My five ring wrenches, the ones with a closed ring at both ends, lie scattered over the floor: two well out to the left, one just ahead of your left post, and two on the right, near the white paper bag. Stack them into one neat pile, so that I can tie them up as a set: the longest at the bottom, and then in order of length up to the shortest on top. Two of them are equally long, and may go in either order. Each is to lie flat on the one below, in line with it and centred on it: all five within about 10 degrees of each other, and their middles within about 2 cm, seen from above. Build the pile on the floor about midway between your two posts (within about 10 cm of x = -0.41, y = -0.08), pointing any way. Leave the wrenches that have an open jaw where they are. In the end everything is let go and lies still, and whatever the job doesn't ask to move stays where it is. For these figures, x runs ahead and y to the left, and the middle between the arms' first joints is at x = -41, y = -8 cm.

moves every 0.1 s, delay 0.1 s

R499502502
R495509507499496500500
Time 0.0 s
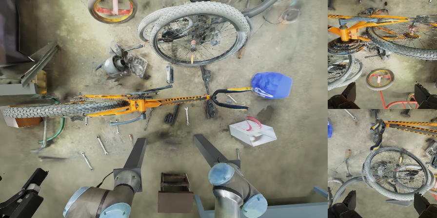C599 R611558220498586551400500495088 L427561209495587548400499491087

R489519514498492499500
R482530521497487499500
R472541525497484499500
R462551528496481499500
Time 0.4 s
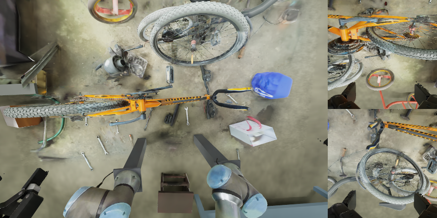C599 R605567226492587548402501482088 L427561209495587548400499491087

R449561528495478498500
R438569524495475497500
R425578516495472496500
R416584505495471495500
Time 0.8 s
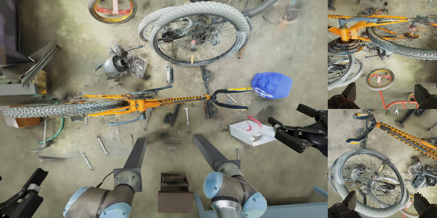C599 R584591235482590538412502453088 L427561209495587548400499491087

R407588492495469495500
R404590475495469495500
R403591458495468494500
R409589442496468493500
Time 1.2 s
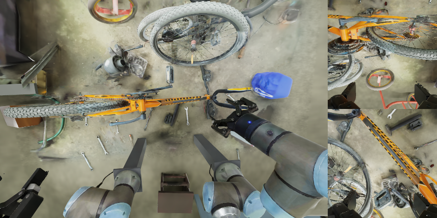C599 R549624229475594524437503422088 L427561209495587548400499491087

R417586429497468493500
R429580418497469494500
R442573412497471494500
R456565409498472494500
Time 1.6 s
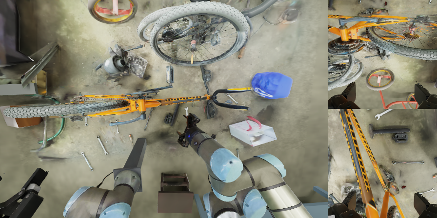C599 R522654201476597511472504404088 L427561209495587548400499491087

R470557412499474494500
R481547419500477495500
R490538429500481496500
R496530442500484496500
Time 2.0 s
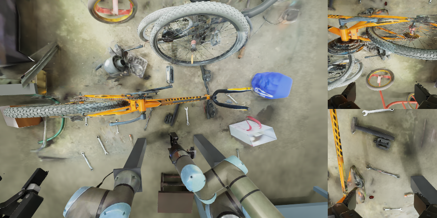C599 R513672171481598504503504400088 L427561209495587548400499491087

R500521457500488497500
R501513474500493498500
R501505489
R500502498
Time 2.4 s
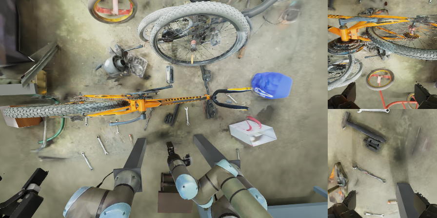C599 R513677159483599502513504401088 L427561209495587548400499491087

hold
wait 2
R497502502500498500500
R489507508500494499500
R477515516501489498500
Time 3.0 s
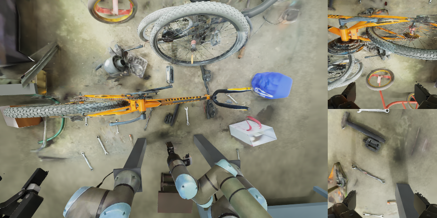C599 R512678160483599501516504401088 L427561209495587548400499491087

R465526522502484497500
R456538526502479496500
R449551527502475496500
R445565525502472496500
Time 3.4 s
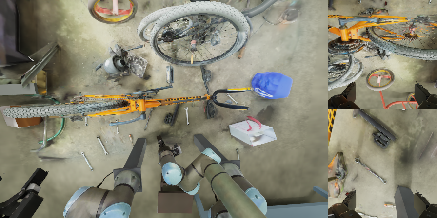C599 R497691169488599500540505408088 L427561209495587548400499491087

R445578520503470496500
R447588515503469495500
R453595508502469495500
R461597500502470495500
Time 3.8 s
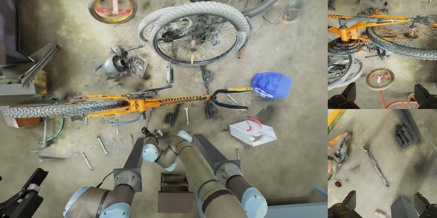C599 R477721176493600500571505430088 L427561209495587548400499491087

R470596494501472496500
R478588490501475496500
R486577489500479497500
R492559488501484497500
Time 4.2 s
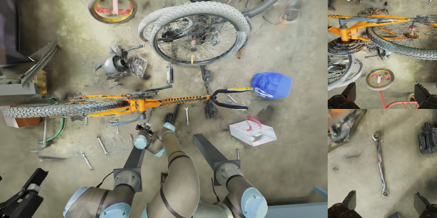C599 R468750174498600500589502454088 L427561209495587548400499491087

R497537492500491498500
R499516496500496499500
R501505499
hold
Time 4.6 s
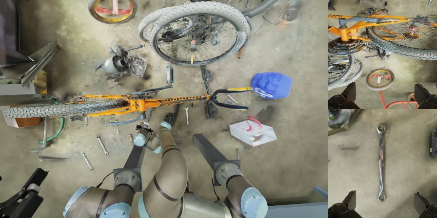C599 R467763171500600500594500465088 L427561209495587548400499491087

hold
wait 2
R499510503
R496535511
R495568520
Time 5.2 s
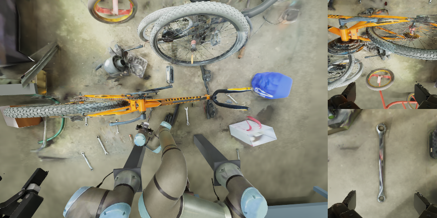C599 R466767172500600500594500465088 L427561209495587548400499491087

R499594524
R506601521500499500500
R512590514
R511562508
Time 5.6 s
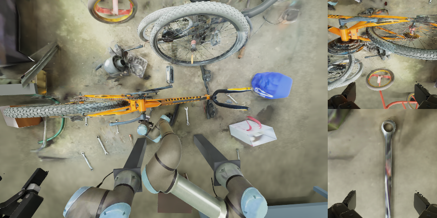C599 R468801180500600500594500466088 L427561209495587548400499491087

R506529503
R501507501
hold
hold
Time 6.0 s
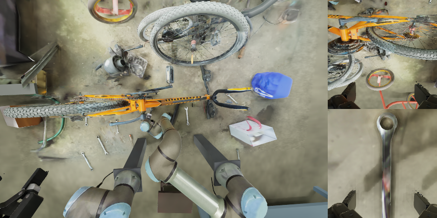C599 R469809181500600500594500466088 L427561209495587548400499491087

hold
R500499500500500500460
R500499500500500500460
R500499500500500500460
R499499501500500500460
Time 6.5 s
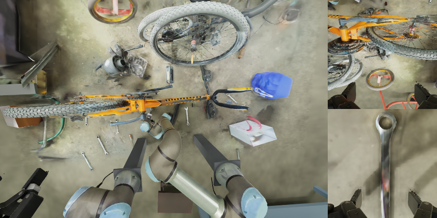C599 R469809181500600500594500466058 L427561209495587548400499491087

R499500501500500500460
R499500501500500500460
R499500501500500500462
R500500500500500500477
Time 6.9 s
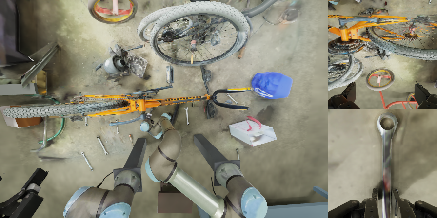C599 R469808181500600500594500466013 L427561209495587548400499491087

R500500500500500500488
R500500500500500500488
R500500500500500500488
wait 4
R500485500
R500470500
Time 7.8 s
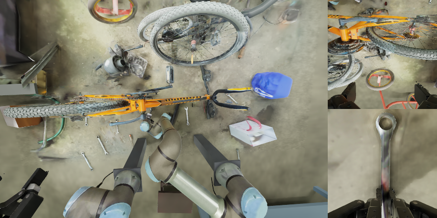C599 R469808181500600500594500466013 L427561209495587548400499491087

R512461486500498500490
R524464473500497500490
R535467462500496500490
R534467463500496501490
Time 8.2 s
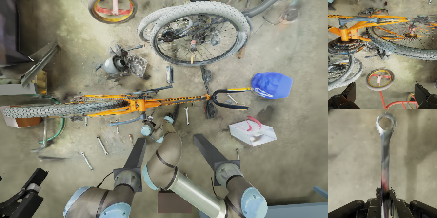C599 R476794173500600499595499468013 L427561209495587548400499491087

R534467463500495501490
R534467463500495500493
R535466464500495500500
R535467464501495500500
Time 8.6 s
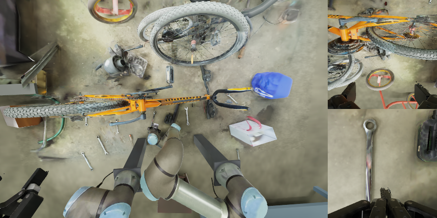C599 R489782160500600499597500474001 L427561209495587548400499491087

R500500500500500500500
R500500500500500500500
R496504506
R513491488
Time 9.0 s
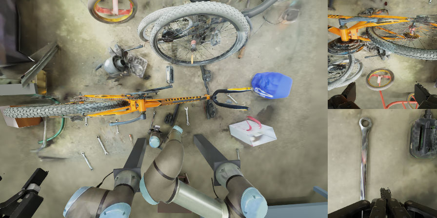C599 R493779157500600499597500475001 L427561209495587548400499491087

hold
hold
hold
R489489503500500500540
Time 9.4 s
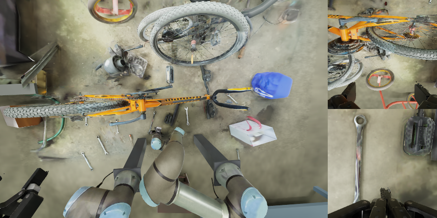C599 R492779157500600500597500475001 L427561209495587548400499491087

R477478508500501500540
R468469511500502500540
R468469511500502500540
R469469511500501500540
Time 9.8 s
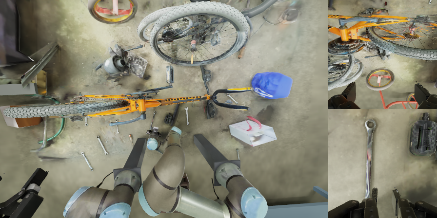C599 R483770160500600499596500473037 L427561209495587548400499491087

R468469511500501500540
R480481507500501500539
R491492503500501501527
R500500500500500500515
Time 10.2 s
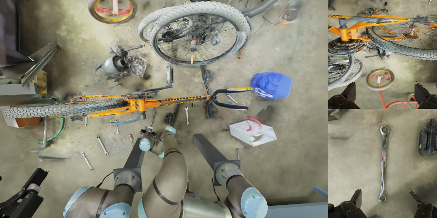C599 R475762163500600499596500473085 L427561209495587548400499491087

hold
R502501500
hold
hold
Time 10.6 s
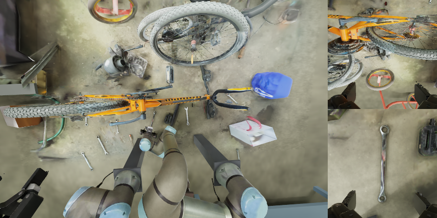C599 R475762163500600499596500473088 L427561209495587548400499491087

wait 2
R499511503
R497537510
R496571518500501500500
R501596520500502500500
R508603518
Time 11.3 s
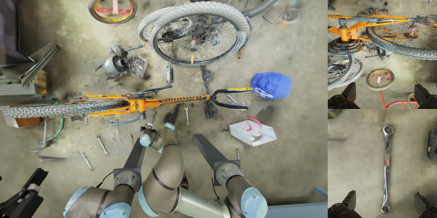C599 R474783168500600499596500472088 L427561209495587548400499491087

R513592512500502500500
R512563506
R507530501
R502507500
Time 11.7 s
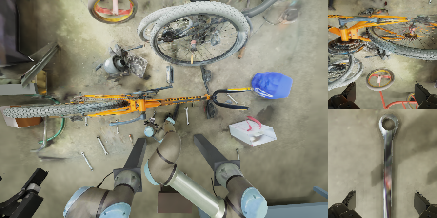C599 R478808171500600499595500470088 L427561209495587548400499491087

hold
hold
hold
R500500501500500500460
R500500501500500500460
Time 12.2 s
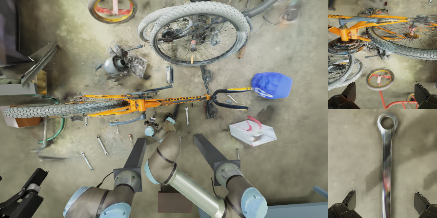C599 R478808171500600499595500470088 L427561209495587548400499491087

R500500500500500500460
R500500500500500500460
R500500500500500500460
R500500500500500500460
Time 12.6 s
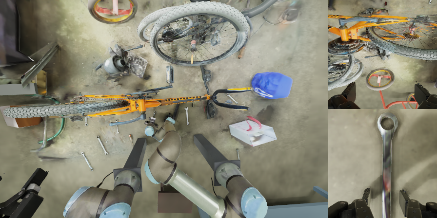C599 R478808171500600499595500470043 L427561209495587548400499491087

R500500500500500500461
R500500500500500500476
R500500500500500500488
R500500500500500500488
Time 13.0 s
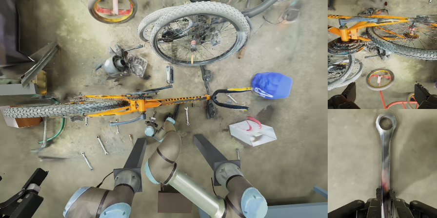C599 R478808171500600499595500470013 L427561209495587548400499491087

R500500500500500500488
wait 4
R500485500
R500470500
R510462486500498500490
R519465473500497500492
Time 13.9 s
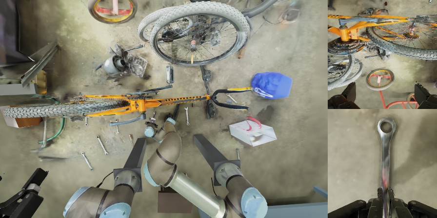C599 R479800170500600499595500470004 L427561209495587548400499491087

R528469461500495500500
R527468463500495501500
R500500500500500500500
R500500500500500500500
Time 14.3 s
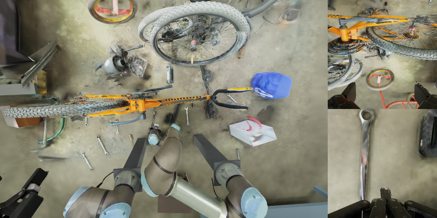C599 R488791158500600499597500475001 L427561209495587548400499491087

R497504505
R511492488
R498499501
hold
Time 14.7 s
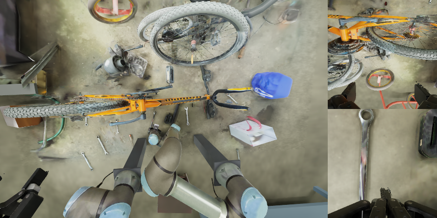C599 R487792160500600499597500475001 L427561209495587548400499491087

hold
R496502504500501500531
R492505508500502500531
R490507512500503500530
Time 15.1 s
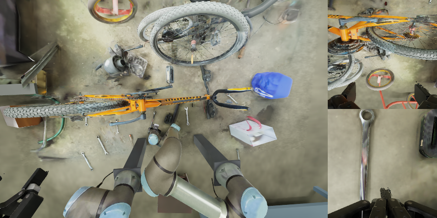C599 R486792160500600499597500474007 L427561209495587548400499491087

R492509511500503500519
R493509511501503500507
R493509510501503500500
R495510509
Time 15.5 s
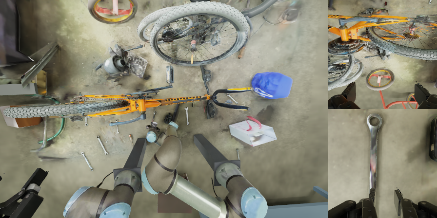C599 R482795165500600500595501470032 L427561209495587548400499491087

R495511507
R496511506
R496510505
R497509505
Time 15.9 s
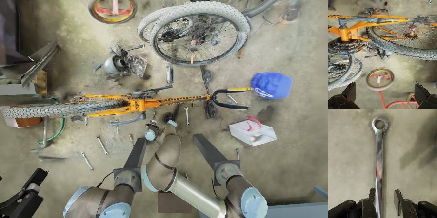C599 R480799168500600501595501469032 L427561209495587548400499491087

R498509505
R499507504
R500508502
R500508501
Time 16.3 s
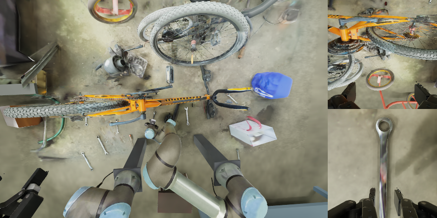C599 R479801169500600501595501469032 L427561209495587548400499491087

R501508501
R501507501
R501507500
R501506500
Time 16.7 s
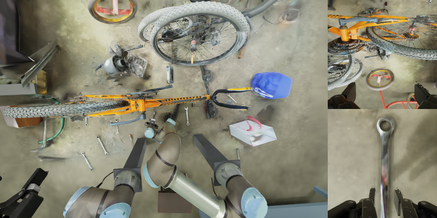C599 R478803170500600501595501469032 L427561209495587548400499491087

R501506500
R501505500
R501505500
R502504500
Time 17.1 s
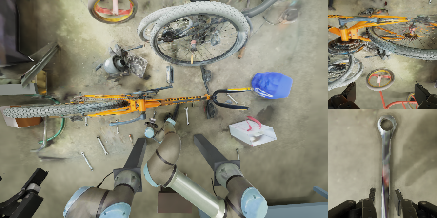C599 R478805170500600501595501469032 L427561209495587548400499491087

R502504500
R501504500
R501504500
R501505500
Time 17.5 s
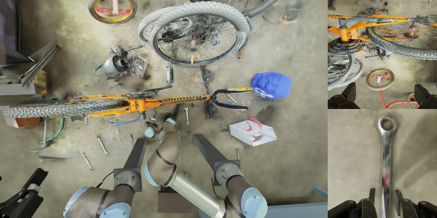C599 R478806170500600501595501469032 L427561209495587548400499491087

R502505499
R501504500
R501504500
R501504500
